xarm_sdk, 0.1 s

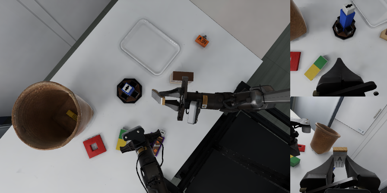R 314 -30 270, 82 57 -7, 53 -71 47, 26. L 308 129 150, 51 -24 -83, -45 -89 -1, 0. Camera 335 44 938, 5 -6 -100, -77 -64 0
right.set_servo_cartesian([314.5, -29.8, 269.7, 98.4, -61.5, 117.3])
right.set_gripper_position(220)
left.set_servo_cartesian([308.1, 128.8, 149.7, -179.4, -34.3, -26.9])
left.set_gripper_position(0)

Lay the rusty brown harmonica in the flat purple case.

right.set_servo_cartesian([328.0, -24.7, 251.2, 105.5, -67.1, 106.6])
right.set_gripper_position(0)
left.set_servo_cartesian([288.2, 156.3, 171.1, -179.1, -34.9, -27.9])
